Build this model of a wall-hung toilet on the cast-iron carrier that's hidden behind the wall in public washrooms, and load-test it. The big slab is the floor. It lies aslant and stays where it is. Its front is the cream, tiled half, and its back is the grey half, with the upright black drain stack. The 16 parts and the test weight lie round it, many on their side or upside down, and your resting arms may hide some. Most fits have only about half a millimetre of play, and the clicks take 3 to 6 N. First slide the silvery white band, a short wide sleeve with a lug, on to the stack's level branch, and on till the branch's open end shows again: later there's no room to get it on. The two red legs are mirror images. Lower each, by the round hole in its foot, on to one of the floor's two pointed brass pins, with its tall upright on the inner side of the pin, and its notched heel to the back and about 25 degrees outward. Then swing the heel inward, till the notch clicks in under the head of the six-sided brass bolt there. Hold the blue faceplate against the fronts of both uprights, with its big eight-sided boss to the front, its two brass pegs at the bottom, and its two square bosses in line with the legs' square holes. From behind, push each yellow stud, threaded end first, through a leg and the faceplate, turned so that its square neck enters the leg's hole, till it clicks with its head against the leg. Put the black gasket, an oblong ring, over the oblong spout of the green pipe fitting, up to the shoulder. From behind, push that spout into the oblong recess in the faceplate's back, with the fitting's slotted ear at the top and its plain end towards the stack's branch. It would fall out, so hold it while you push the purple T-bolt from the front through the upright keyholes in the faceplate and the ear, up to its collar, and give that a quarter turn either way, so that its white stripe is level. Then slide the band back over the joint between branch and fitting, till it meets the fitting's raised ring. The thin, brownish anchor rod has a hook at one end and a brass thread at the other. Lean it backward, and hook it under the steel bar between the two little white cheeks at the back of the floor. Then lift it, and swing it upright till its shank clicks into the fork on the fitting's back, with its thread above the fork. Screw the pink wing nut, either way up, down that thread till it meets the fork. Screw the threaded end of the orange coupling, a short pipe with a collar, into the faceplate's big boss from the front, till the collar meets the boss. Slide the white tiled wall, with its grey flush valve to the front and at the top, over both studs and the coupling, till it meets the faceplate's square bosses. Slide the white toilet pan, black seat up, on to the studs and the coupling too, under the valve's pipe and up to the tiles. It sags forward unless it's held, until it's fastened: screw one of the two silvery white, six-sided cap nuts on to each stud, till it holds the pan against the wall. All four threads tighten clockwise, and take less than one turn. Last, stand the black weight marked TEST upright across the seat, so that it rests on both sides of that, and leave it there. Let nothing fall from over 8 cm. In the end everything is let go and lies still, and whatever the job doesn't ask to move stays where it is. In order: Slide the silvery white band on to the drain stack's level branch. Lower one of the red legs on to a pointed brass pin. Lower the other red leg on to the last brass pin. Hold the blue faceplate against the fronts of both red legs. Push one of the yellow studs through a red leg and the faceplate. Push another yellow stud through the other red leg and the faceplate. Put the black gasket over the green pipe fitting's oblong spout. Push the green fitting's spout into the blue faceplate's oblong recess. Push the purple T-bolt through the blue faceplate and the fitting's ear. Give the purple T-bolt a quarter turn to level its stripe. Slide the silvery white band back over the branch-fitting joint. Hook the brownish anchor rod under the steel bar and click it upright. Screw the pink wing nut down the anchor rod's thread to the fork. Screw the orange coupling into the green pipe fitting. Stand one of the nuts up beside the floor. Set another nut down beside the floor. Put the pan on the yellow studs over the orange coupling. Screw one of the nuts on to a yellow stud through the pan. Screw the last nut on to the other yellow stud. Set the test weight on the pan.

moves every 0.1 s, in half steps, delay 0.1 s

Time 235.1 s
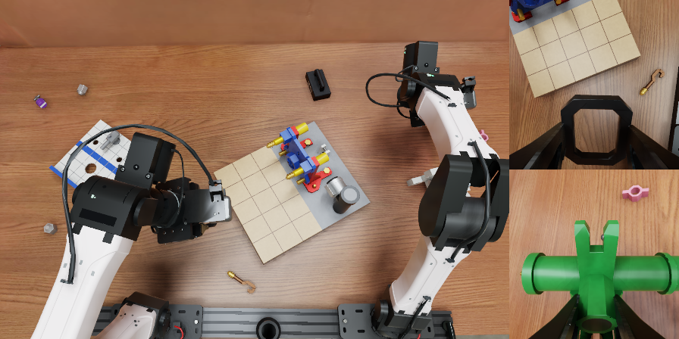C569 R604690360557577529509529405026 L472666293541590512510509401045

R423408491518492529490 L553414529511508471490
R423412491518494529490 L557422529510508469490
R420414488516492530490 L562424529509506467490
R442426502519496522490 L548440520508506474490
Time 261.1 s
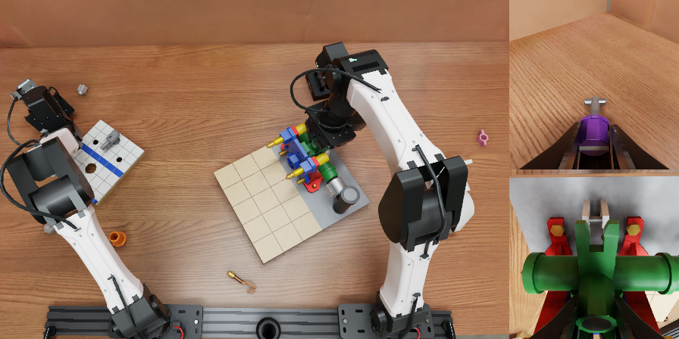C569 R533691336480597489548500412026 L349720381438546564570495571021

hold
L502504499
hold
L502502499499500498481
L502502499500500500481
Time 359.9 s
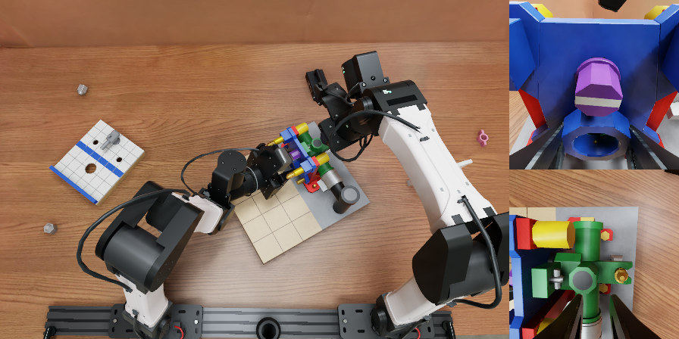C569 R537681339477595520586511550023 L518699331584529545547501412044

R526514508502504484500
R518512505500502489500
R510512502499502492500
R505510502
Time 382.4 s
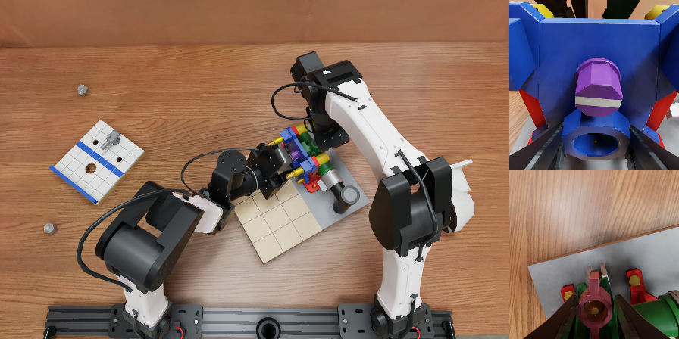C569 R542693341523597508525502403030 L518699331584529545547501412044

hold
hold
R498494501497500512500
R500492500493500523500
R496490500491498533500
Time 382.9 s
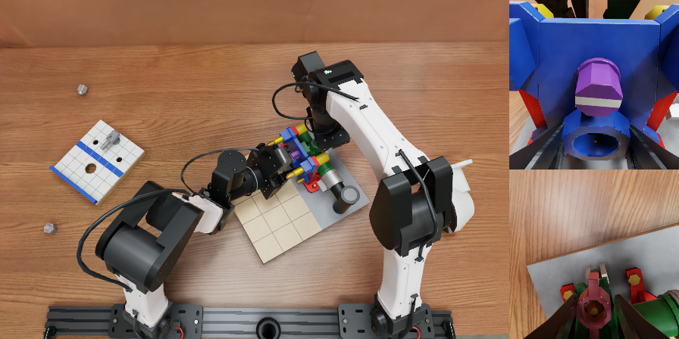C569 R542693341520598506524501403030 L518699331584529545547501412044

R497484503492496535500
R497478508494494536500
R499476507494494536500
R500476509498492525500
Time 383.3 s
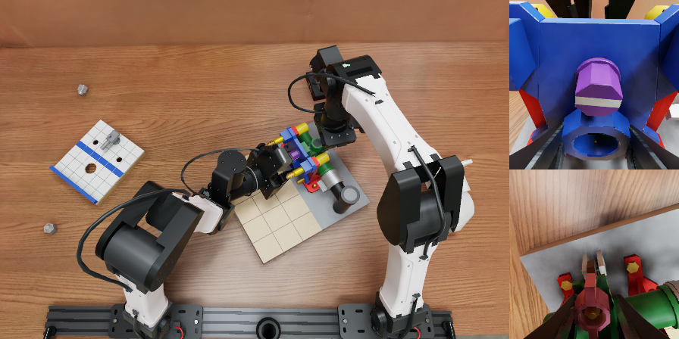C569 R541694340501600499521498402030 L518699331584529545547501412044

R499478512502492514500
R499480513506492504500
R505480515506494499500
R509482516507496497500
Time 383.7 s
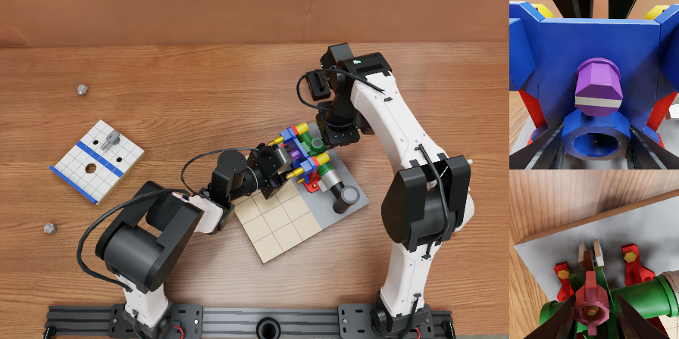C569 R540694339492600496522497403030 L518699331585529545547501412044

R510482517507496497490
R510490513505496498490
R510494508503498497495
R509498505
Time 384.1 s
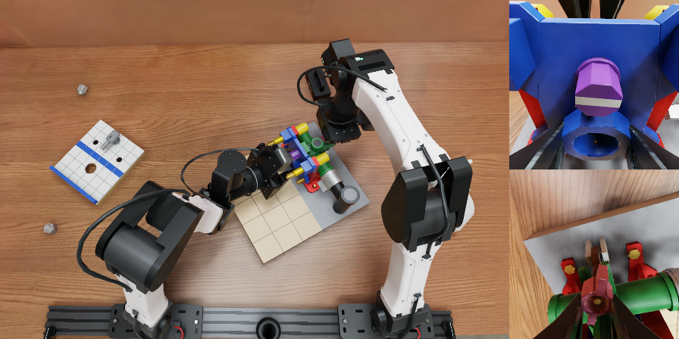C569 R540692341491600498524500403023 L518699331585529545547501412044

R509500505
R508502503
R508502503501500497478
R508502503501500497478
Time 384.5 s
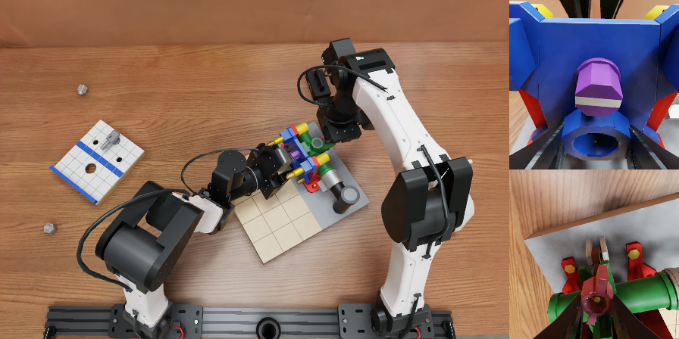C569 R540691341491600498525500403023 L518699331585529545547501412044

R507502501501500497479
R507502501501502497479
R506502499500502496479
R506502499
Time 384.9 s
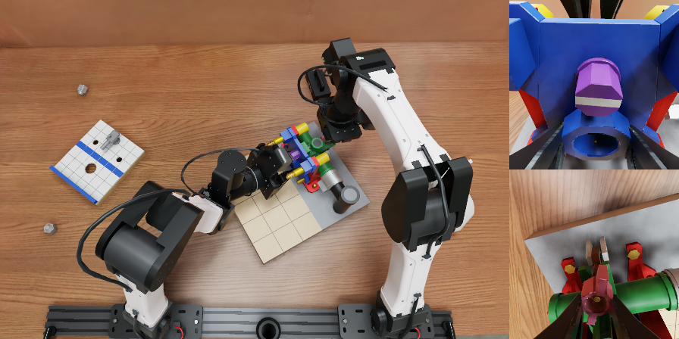C569 R541691341492600498525500403022 L518699331585529545547501412044

hold
R495502498
R492502497
R489500496
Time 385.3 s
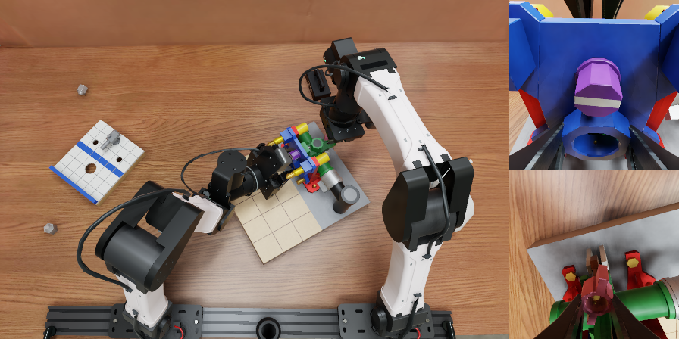C569 R543691341495600499524500403022 L518699331585529545547501412044

R489500496
R489500496
R490500498
R490502498
R492502497
R494500496
R495500498
R497500497
R496500500
R496500500
R497500499
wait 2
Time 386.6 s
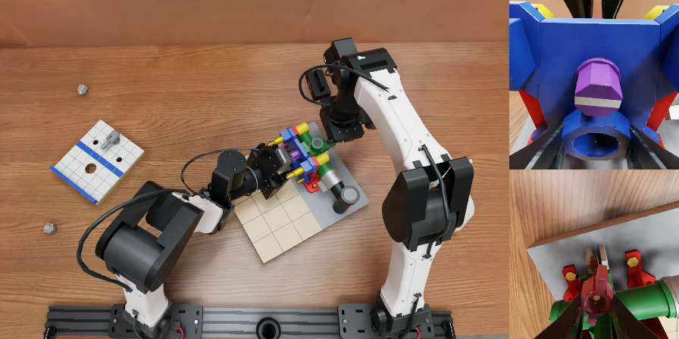C569 R542691341495600499524500403022 L518699331585529545547501412044

R497502499499498503515
R500502500501498502515
R500502500500498500512
R506500499
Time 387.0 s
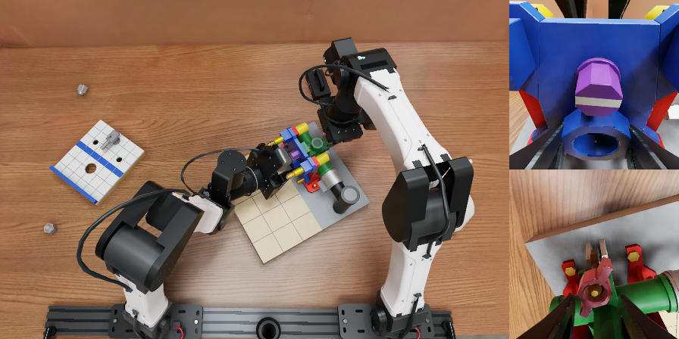C569 R541691341491600498524500403035 L518699331585529545547501412044

R506502499
R507502501
R509492500
R509486500
R506478504
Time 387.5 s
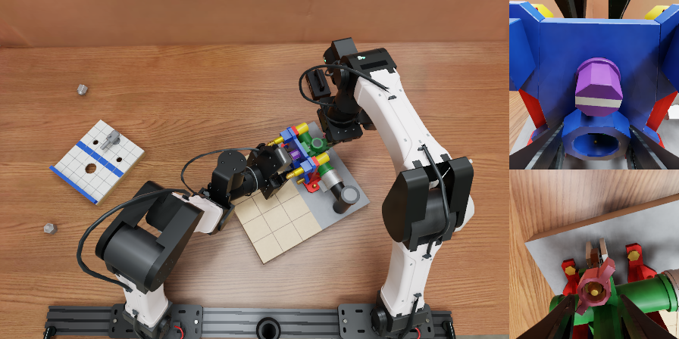C569 R541691341491600497524499403035 L518699331585529545547501412044

R503470507
R503474512505498498500
R502484510
R504490509
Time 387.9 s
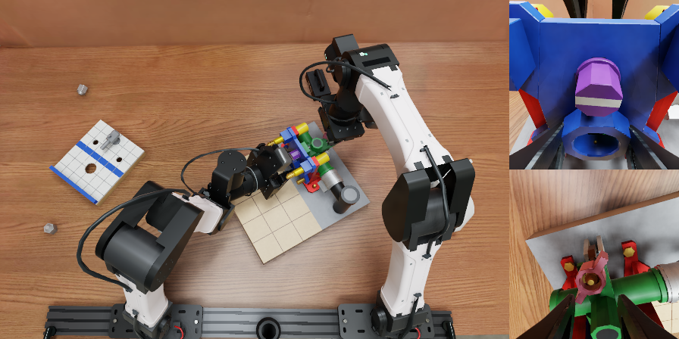C569 R541688340492600497524499403035 L518699331585529545547501412044

R503492507
R503492507
R503492507
R502492505
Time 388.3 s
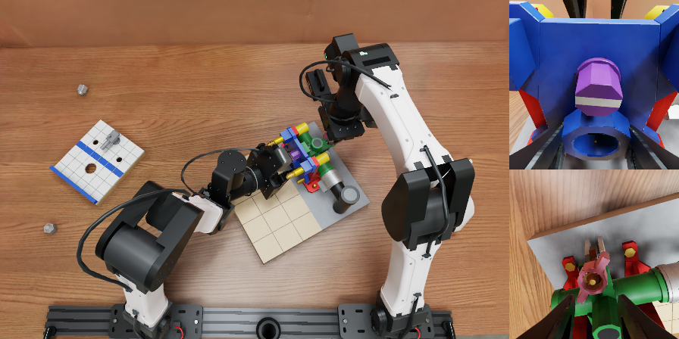C569 R541688341492600497524499403035 L518699331585529545547501412044

R502494504
R501496502
hold
hold
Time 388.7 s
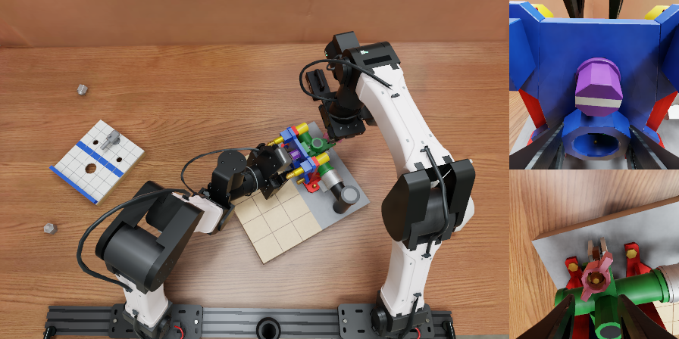C569 R542687341493600499524500403035 L518699331585529545547501412044

R500500500503458501500
R500500500505418502500
R500500500508384503500
R500500500508366503500
R499500498508358503500
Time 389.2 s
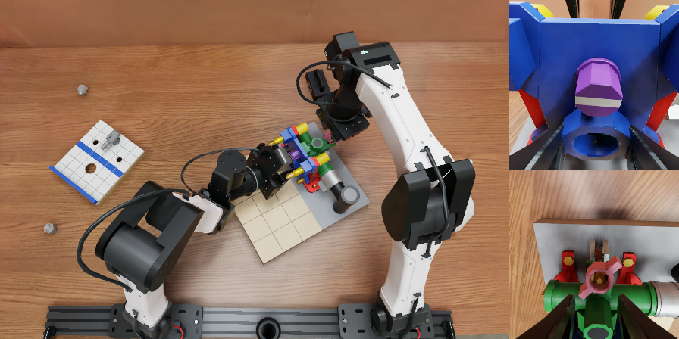C569 R542687342493600498558503419035 L518699331585529545547501412044

R499500498508354503500
R500500500508352503500
R500500500508350503500
R500500500508350503500
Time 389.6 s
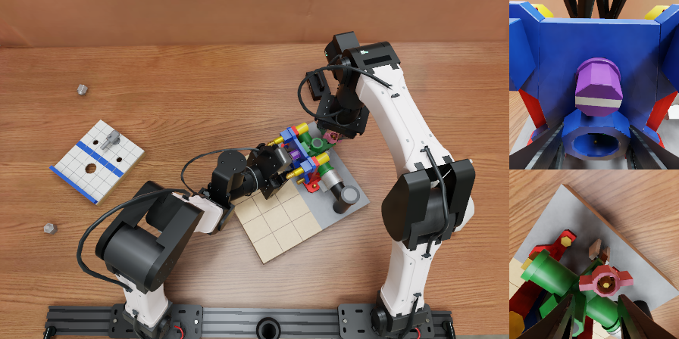C569 R541687343493600497597506476035 L518699331585529545547501412044

R498500501509350505500
R498500501509350505500
R498500501509350505500
R497500499509350505500
